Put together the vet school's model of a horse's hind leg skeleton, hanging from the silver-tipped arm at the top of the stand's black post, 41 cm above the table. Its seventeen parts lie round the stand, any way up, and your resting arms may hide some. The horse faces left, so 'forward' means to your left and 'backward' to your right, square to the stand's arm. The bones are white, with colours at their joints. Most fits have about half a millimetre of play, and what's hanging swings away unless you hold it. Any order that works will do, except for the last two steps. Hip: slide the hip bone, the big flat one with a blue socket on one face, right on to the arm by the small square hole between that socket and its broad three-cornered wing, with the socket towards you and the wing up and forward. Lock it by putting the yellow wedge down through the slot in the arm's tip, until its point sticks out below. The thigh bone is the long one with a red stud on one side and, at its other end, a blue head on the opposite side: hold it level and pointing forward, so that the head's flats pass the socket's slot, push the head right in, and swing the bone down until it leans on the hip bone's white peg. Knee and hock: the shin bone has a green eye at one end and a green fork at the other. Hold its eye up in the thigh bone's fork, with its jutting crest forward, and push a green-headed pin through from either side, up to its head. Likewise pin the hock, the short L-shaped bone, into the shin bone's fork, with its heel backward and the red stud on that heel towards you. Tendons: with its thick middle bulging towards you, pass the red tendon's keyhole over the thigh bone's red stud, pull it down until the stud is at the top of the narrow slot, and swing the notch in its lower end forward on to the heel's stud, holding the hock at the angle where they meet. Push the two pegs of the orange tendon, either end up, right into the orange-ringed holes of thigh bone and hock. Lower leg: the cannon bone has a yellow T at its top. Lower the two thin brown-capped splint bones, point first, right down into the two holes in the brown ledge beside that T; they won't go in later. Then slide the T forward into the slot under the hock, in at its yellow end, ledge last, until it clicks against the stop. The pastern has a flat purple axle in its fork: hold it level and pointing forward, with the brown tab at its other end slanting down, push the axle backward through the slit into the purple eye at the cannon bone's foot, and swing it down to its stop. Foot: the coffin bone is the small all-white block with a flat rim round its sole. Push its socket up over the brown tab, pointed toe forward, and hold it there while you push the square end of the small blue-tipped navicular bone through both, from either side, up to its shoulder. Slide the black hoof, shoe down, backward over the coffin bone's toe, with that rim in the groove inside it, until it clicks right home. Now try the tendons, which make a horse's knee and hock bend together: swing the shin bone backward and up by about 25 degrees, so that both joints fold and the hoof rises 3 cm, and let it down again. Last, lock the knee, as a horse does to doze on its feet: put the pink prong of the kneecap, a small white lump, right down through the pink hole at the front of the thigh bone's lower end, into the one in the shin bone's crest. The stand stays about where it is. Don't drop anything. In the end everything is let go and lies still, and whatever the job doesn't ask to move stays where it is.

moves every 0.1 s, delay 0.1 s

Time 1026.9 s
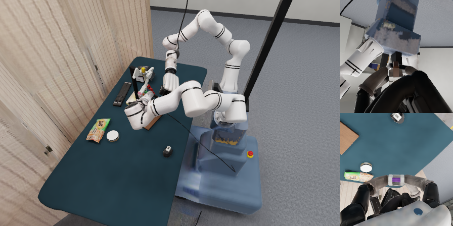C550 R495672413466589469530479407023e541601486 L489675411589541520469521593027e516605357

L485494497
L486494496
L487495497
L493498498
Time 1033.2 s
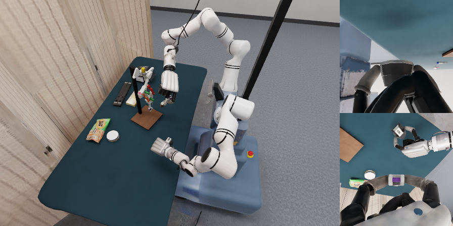C550 R496665410478595479524484404023e545598481 L493737391545560566418500557050e535644322

R502500486512502489490 L494470506500521501490
R503514486512502488490 L495475507500521501490
R503523486512502488490 L495476508501520501490e480488517
R503528488510502489490 L496478508502520500490e481495517
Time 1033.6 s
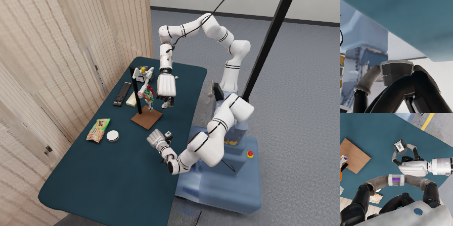C550 R497666404496600495518496402023e544602471 L492725395563557553436500577050e524634329

R502528490509501491490 L496480508502520500490
R500518497505501494490 L496481509502521500490
R500508500 L497481509502521500490
L497480510502520500490
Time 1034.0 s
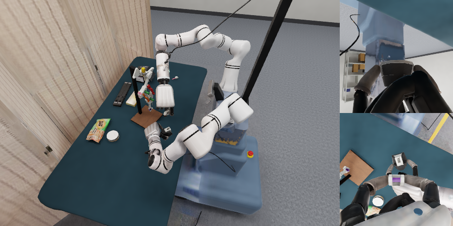C550 R497674401506600505516504401023e539611466 L490717398576554536459498591050e516634337

L498480510502520499490
L498483508502516500490
L499486507502512500490
L499491504501508500490
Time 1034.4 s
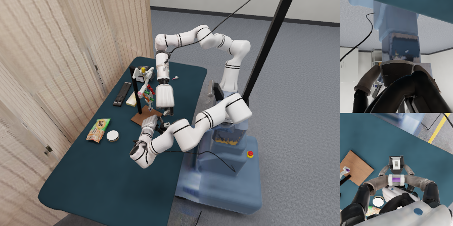C550 R497674401507600505516504401023e539611466 L490709401583553518482495598050e509638346

L499495503501505500490
L499498501
hold
hold
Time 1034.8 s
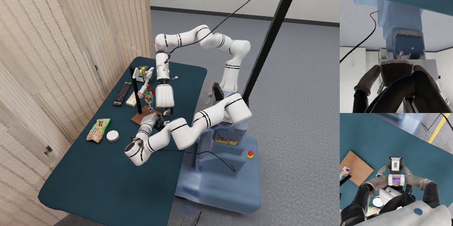C550 R497674401507600505516504401023e539611466 L489707402584552514488494599051e508641349

hold
hold
R503516501
R505532503
R506529503
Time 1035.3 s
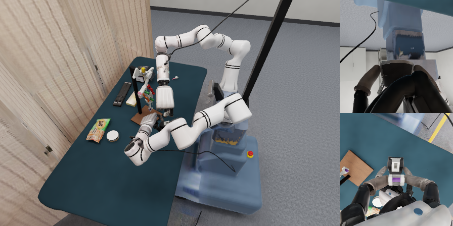C550 R497676402506600505516504401023e539611466 L489707402584552514488494599051e508641349

R504518499
R503510498
R502508499
R501503499
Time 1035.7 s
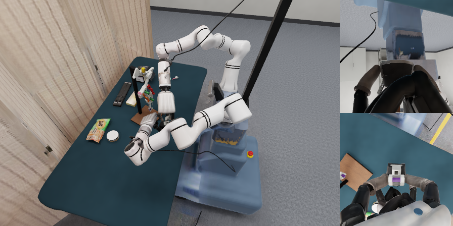C550 R499686403507600505516504401023e539612465 L489707402584552514488494599051e508641349

hold
hold
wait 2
R501502500
R501505500
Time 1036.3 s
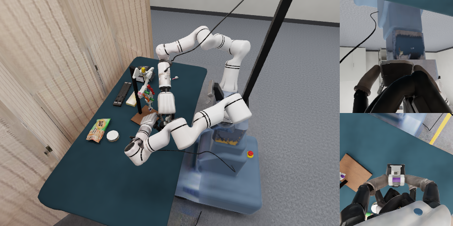C550 R499687402507600505516504401023e539612465 L489707402584552514488494599051e508641349

R500507500499499500490
R500507500
R501506501
R502504500
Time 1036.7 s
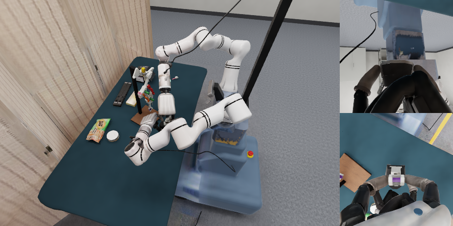C550 R499689403506600504517503401023e538613465 L489707402584552514488494599051e508641349

R501505500
R501504500
R501504500
R501504500
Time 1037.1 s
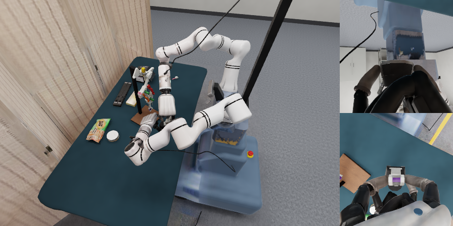C550 R499690403506600504517503401023e538614465 L489707402584552514488494599051e508641349

R501505500
R501505500
R501504500
R501503500
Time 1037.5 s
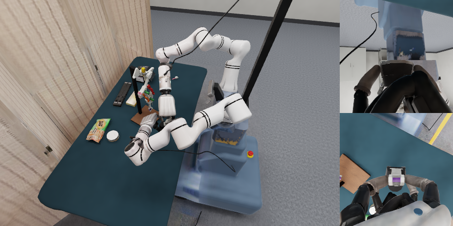C550 R499691403506600504517503401023e538614465 L489708401584552513488495599051e508641349

R501502500
R501502501
R501502501
R501502500
R501502500
R501502500
R501502500
R501502500
R501502500
R501502500
R501502500
R501504500
R501507500
R502509500
R502510501 L501498501
R502509501 L501497502
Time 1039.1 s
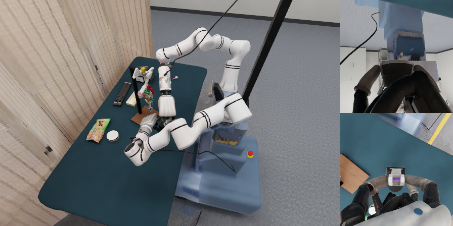C550 R499692402506600503517502401023e538614465 L489708401584553513487496599051e508641349

R502508501 L501497503
R502507502 L501496503
R502506502 L501496503
R501504501 L501497502
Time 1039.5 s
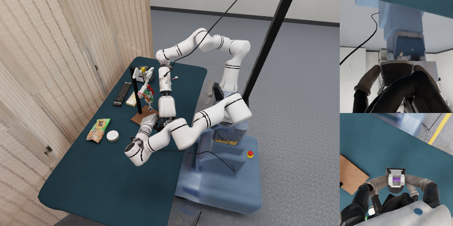C550 R500693402507600503517502401023e538615465 L489708401584553513487495599051e508641349

R501503501 L501497502
R501503501 L501498502
R501503501 L501498501
R500503500 L501499501
R500502500
R500502500
R500502500
R500502500
R500502500
R500502500
R500502500
R500502500
R501503500503501503490 L501499501
R503504500506502505490 L501498501
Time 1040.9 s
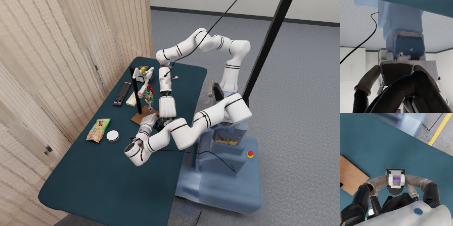C550 R500694403507600504517503401023e538615465 L489708402584552514487494599050e508641349

R501500499502502500490
R498499500497502495490
R499501502494500500490 L500501500
R501503503494498506490
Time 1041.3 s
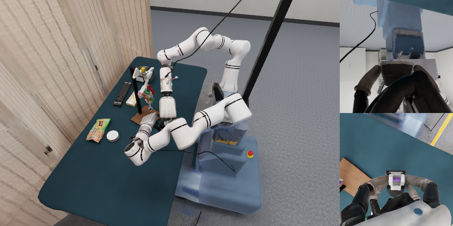C550 R501695403507600505515504401023e539613464 L489707402584552514487494599050e508641349

R502501500501501505490
R501501497507504505490
R499500497507499500490
R497498499504495493490 L500500500
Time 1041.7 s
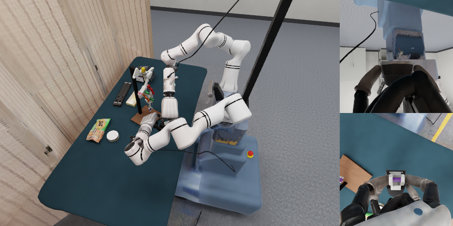C550 R502695403502600507514507401023e541610464 L489707402584552514488494599049e508641349

R497500501498499495490
R499501501493506499490
R500501501495503503490
R501501502499495506490
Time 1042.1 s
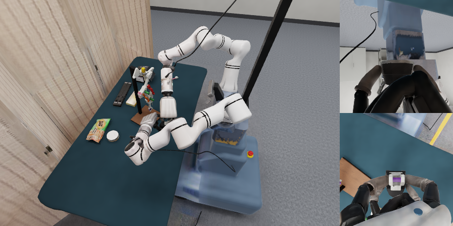C550 R501695403506600504514503401023e539612465 L489707402584552514488494599049e508640349

R500500500502497503490
R499499498503502499490
R498498497 L500501499
R498497497 L500503498
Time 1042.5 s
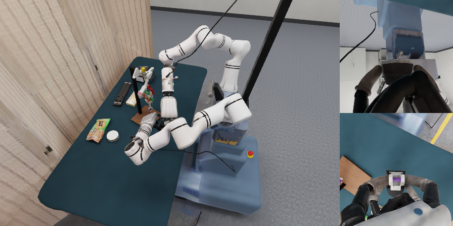C550 R501695403504600505515505401023e540611465 L489707402584552514488494599049e508641349

R498498498 L500503498
R499498498 L500503498
R499498497 L500503498
R499498497 L500502498
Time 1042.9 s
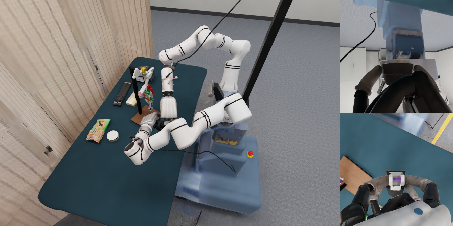C550 R501695403504600506515505401023e540611464 L489707402584552514488494599049e508641349

R499498498 L500502498
R499498498 L500502498
R499498498 L500503498
R499498498 L500502498
R499498498 L500502498
R499498498 L500502499
R499498498 L500502499
R499498498 L500502499
R499498499
R499498499
R499498499
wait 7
R499499499499500500518
R499499499499500500518
R500499499499500500515
R502503503500500499505
